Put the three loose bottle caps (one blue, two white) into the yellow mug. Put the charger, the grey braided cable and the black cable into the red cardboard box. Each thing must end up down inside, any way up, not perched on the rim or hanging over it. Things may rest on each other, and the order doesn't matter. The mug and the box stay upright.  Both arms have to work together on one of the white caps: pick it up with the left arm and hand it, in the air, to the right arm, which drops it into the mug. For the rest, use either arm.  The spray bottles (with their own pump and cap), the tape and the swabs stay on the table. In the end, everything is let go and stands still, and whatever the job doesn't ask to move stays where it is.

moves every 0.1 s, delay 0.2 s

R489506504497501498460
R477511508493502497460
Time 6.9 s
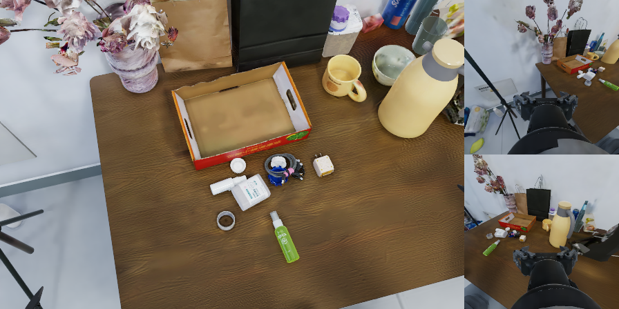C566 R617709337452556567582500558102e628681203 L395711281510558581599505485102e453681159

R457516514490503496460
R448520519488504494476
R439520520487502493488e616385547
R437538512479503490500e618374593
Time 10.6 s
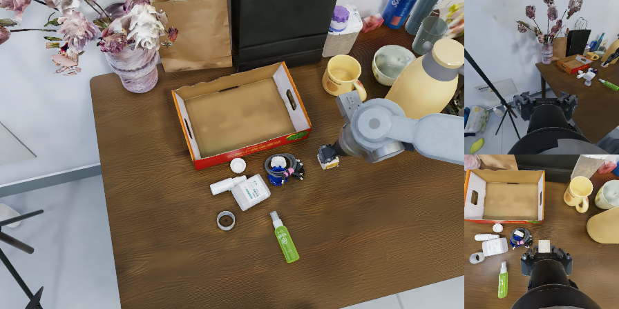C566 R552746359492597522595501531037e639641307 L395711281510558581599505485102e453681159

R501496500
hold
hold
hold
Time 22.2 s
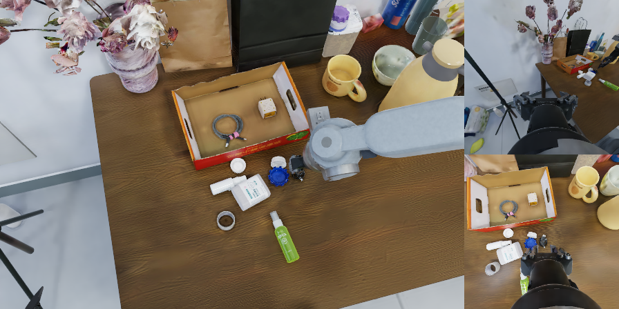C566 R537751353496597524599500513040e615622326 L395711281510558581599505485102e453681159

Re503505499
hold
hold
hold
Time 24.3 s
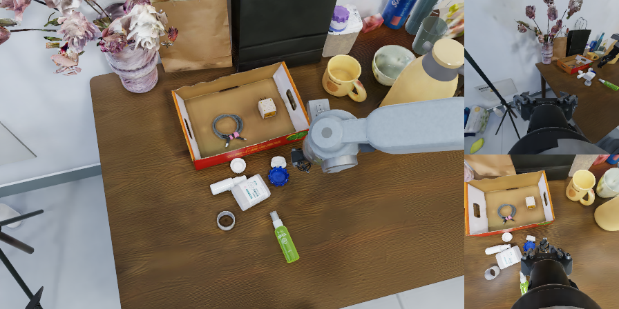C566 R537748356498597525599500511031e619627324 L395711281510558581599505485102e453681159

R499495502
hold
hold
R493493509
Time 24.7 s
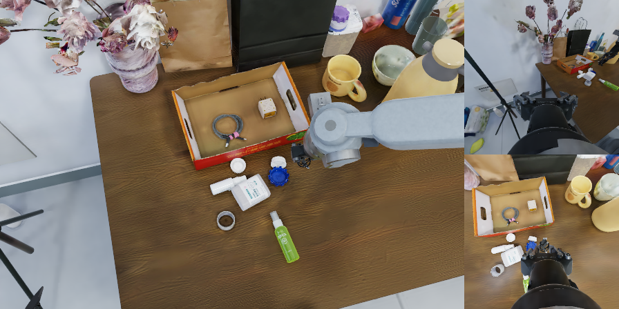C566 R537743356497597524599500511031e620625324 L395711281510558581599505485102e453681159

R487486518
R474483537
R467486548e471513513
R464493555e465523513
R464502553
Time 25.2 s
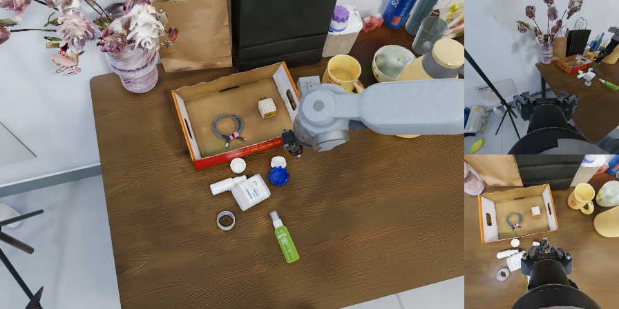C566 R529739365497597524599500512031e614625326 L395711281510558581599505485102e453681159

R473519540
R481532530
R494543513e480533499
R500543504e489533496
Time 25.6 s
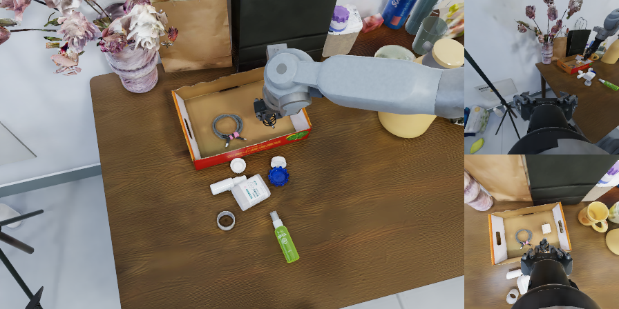C566 R516742383496597525599501512031e599633330 L395711281510558581599505485102e453681159

R499535497
R498524498
R499516500
R500514500
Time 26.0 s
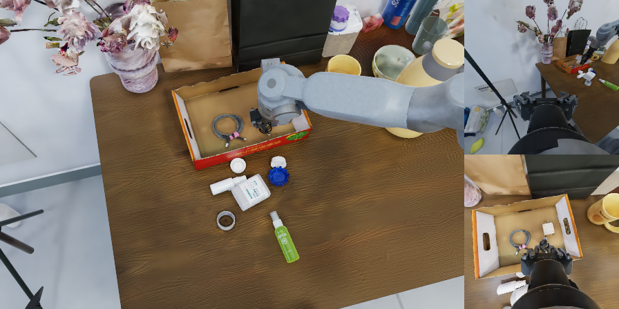C566 R515757385497597524599500511031e593643329 L395711281510558581599505485102e453681159

R499508500500500500514
R499503499500500500512
R499500500500500500508
hold
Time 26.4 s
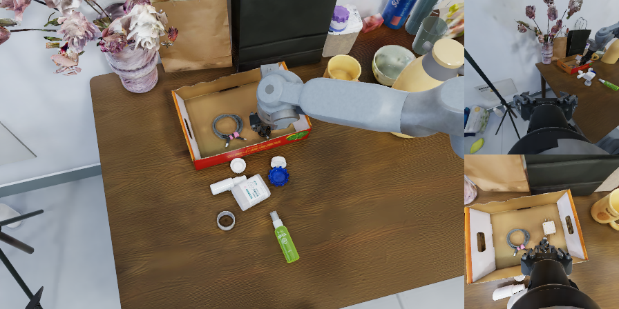C566 R515761385497597524599500511037e592646329 L395711281510558581599505485102e453681159

hold
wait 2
R499488498
R500476497
R499458498
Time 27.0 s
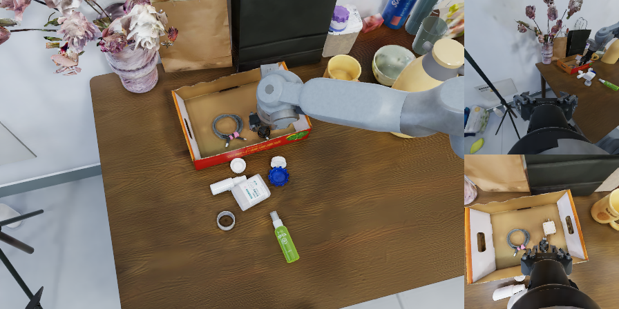C566 R515761385497597524599500511042e592645329 L395711281510558581599505485102e453681159

R499447497
R489449485502498501508
R481458472502496501508e513493498
R471481456501494501506e504507497
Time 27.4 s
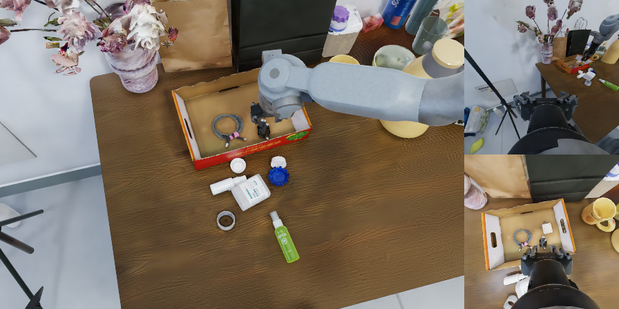C566 R515744383498597524599499511043e597638330 L395711281510558581599505485102e453681159

R466499452501493502500
R469517451500492501500
R473525458501493500500
R483531472501495500500
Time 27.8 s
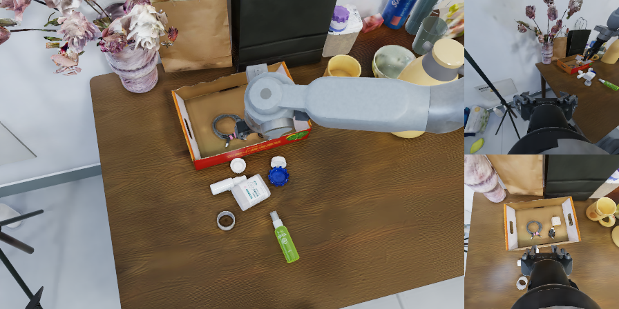C566 R505738367495596526598500518050e597639330 L395711281510558581599505485102e453681159

R488532483500496500500
R497526495
R498518500e496514496
R500509502e500510497
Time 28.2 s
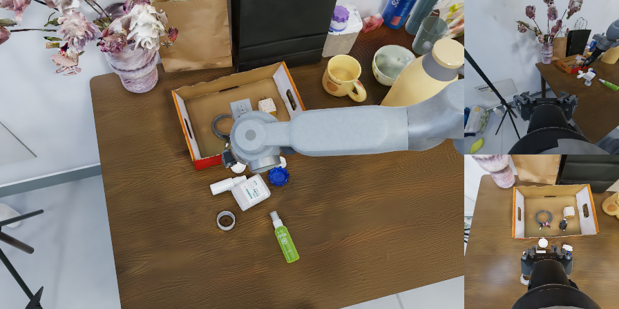C566 R498749357493596527597500525050e593645329 L395711281510558581599505485102e453681159

R499503500
hold
hold
hold
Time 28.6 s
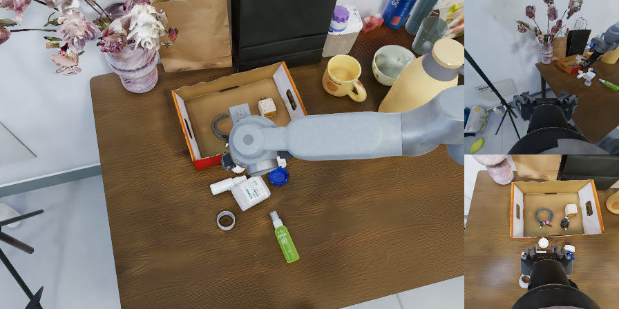C566 R498753357493596527597500525050e591649328 L395711281510558581599505485102e453681159

hold
R500507502
R500515503
R500519503
R500520504
R500517504
R501514503e499512496
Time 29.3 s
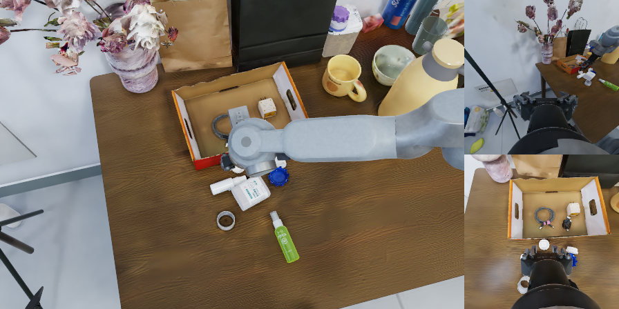C566 R497758359493596527597500525050e590651327 L395711281510558581599505485102e453681159

R501508501500500500494e501509496
R500503499499500501494
R500500500500500501488
R501500501500501500488
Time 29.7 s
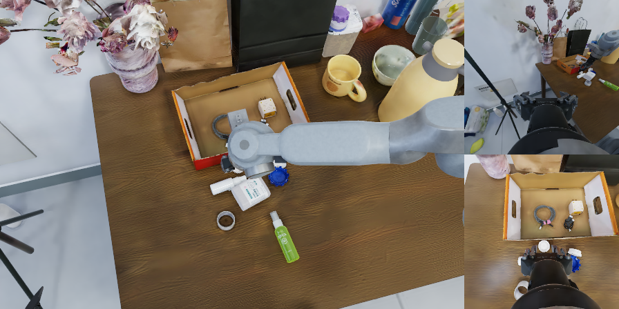C566 R497762359493596527597500525047e589654326 L395711281510558581599505485102e453681159

R501487499500500500488
R501475498500500500488
R500461498500500500494
R500455497500500501494e513488502
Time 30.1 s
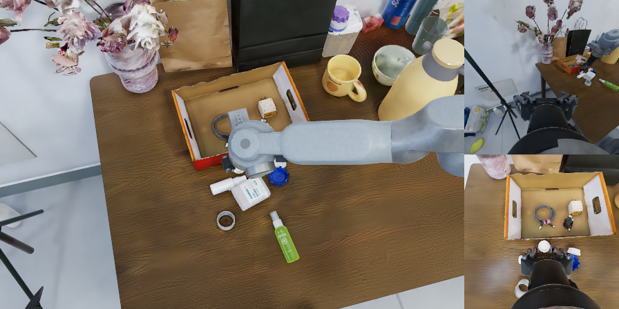C566 R498760359493596527597500525039e590653327 L395711281510558581599505485102e453681159

R499464499501500501494e511491501
R500476498501500501504
R500488499
R500495501
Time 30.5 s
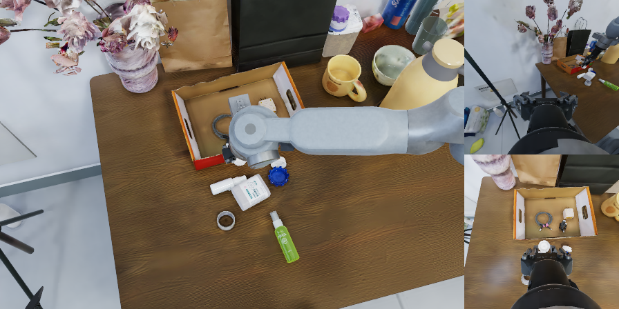C566 R498745358493596527597500525039e594649328 L395711281510558581599505485102e453681159

hold
hold
R512493509500502500500 L513503507498500500460
R522486517500504500500 L526505515495500500460
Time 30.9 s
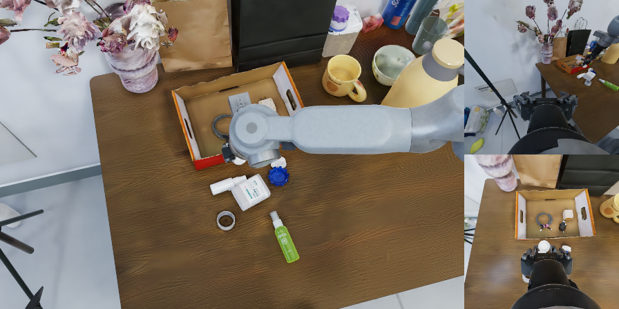C566 R498743358492596527597500525039e595647328 L395711281510558581599505485102e453681159

R536482531501506500500 L544507526492502499460
R544481538502506500500 L554508532491502500479
R552487543502508500500 L561507535491503500491e406410481
R552494544502508500500 L565515528487503499500e384393509
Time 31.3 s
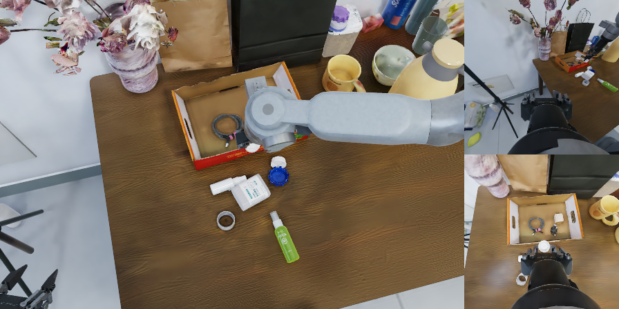C566 R508738366494596528598500520039e602644327 L406714289510564576599502486057e448677160

R554498544502508500500 L568521529485502499500e382403552
R554498544501508500500 L576524530483503499500e394426588
R555499544501508500500 L578525530483503500500e406431622
R554499545502509500500 L573522530484503501500e428341704
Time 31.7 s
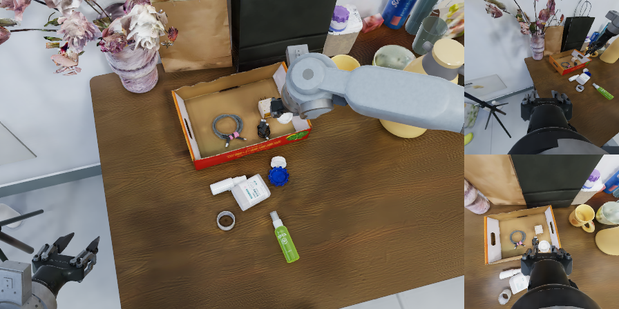C566 R528736385497595530600500510039e613640325 L426716304512572568599498484052e414647165

R555499544502509500500 L562520527484502502500e473344711
R555498544502508500500 L556525530482499504500e515381703
R554498543502508499500 L567527538482500504500e544430683
R553499542501508499500 L579523542485502502500e558472649
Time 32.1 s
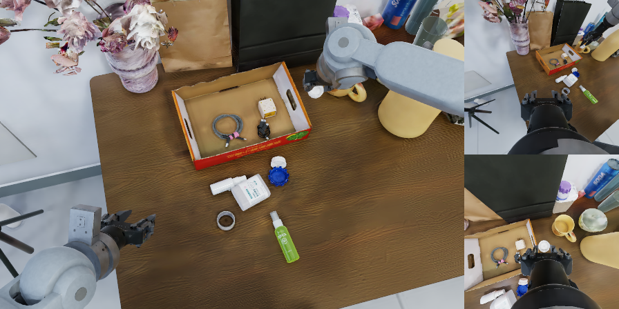C566 R548735403500595533600501499039e619638323 L450720316517581555598492481052e389614214

R541508536501506500500 L575517541488502500500e557498604
R531516532501505500500 L559512539490501500500
R515528520 L552511539491501500500
R508534513 L554510540491500499500
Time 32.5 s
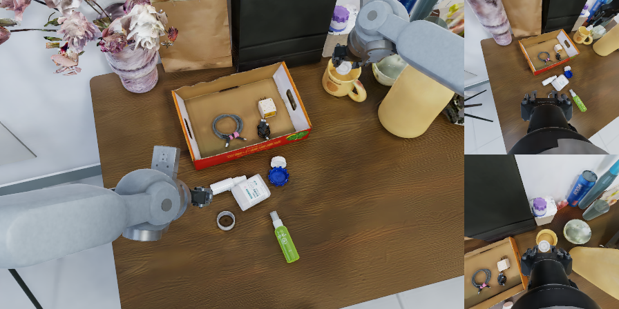C566 R566737421503594535600501490039e618638323 L479728331517592536598488482052e406599269

R504531507 L554511539490500499500
R504524506 L553510541491500500500
R503518505e485501506 L551515541491499500500e552535533
R502517504e486499505 L549520539491499499500e552544527
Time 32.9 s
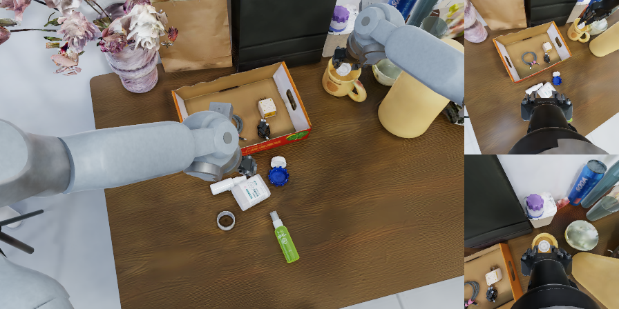C566 R569748426503594534599501489039e610643325 L502733344519596520597484482052e427605291

R504508504501500499514 L536528530492499499500
R502501502501501499505 L523531525495499500500
L510527515497498500500
L504520508e510524501
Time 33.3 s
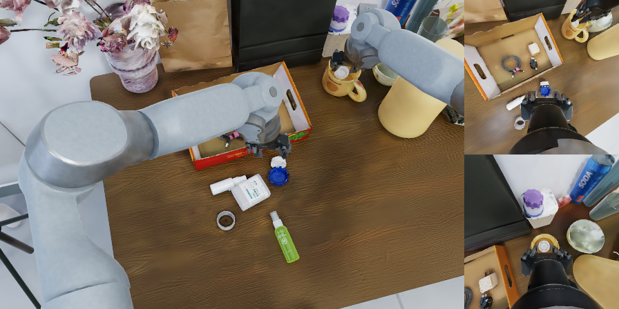C566 R569753428503594535599501488044e606643327 L520743357521598507597481483052e447619302

Re497493503 L500510505e502514500
Re497493503 L501503501
hold
hold
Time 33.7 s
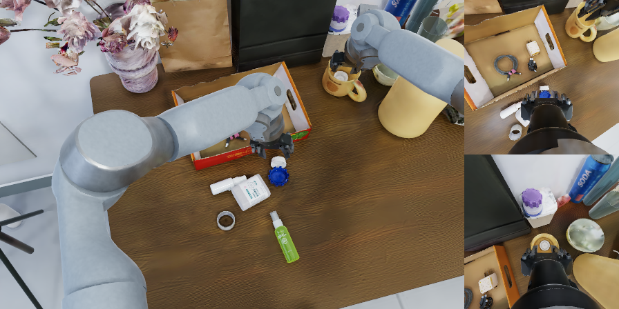C566 R569753428504594534599501487044e605642327 L522750359521598505597480485052e453627303

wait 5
R500494498 L502508500500499500500
R500487495 L504515501500498500500
R501477493 L505520499
R500471491 L503520500
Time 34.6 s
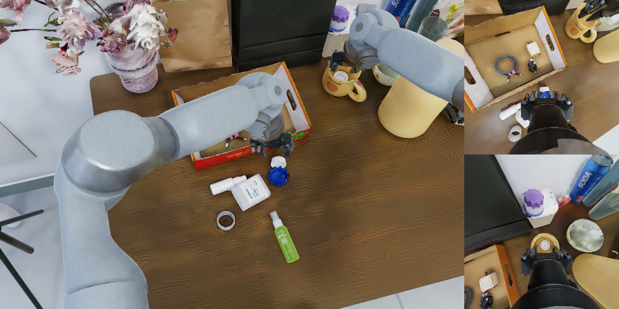C566 R569751427504594535599500488044e607640327 L523751360521598506597480486052e453629303

R496466487500499502500 L502517501
R494465483500498503500 L502515501
R490471476500496506510e530477488 L501508501500499500494
R484478470499495509510e531480485 L499503501500499500494
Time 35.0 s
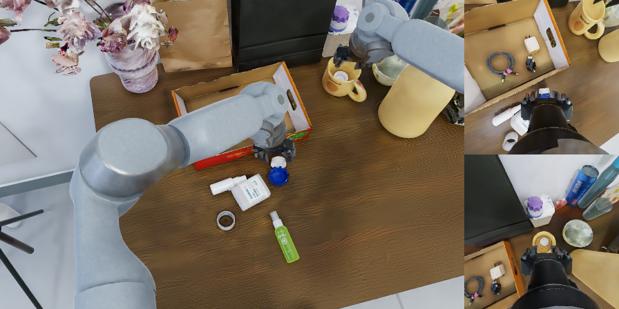C566 R569740422503594534599501488044e615634325 L524758360521598506597480487052e457633303

R484487465498493510507 L499501501500499500488
R481492464498492511500 L500501500500500500488
R481494463498493512500 L500489500500500500488
R480493464499493512500 L500478500500500500488
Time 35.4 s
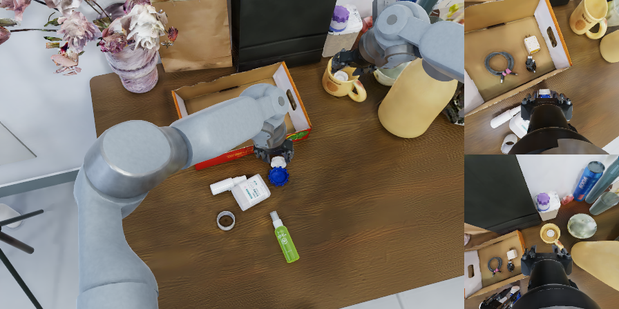C566 R562731409487594532599514496053e628628319 L525760360521598506597480487041e457634303

R482495463498493512500 L501466500504505498488
R481496462498493512500 L502461498508510496494
R482495463498493512500e518495482 L505469496513517492494
R481495462498493512500e516495483 L508479494517523490494
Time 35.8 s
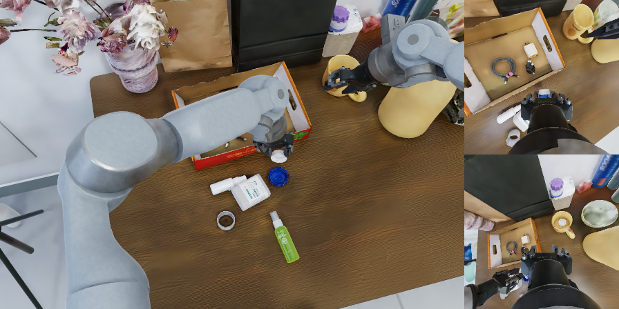C566 R553728394467591527595532506053e638627311 L524749361522597509596480482037e452628303

R484495464499493511500 L506487489518524490504e473479491
R483495464498493511500 L507487490518525490500e478479492
R484497464498493511500 L504488491518525491500
R484496467498494511500 L503490493518523490500
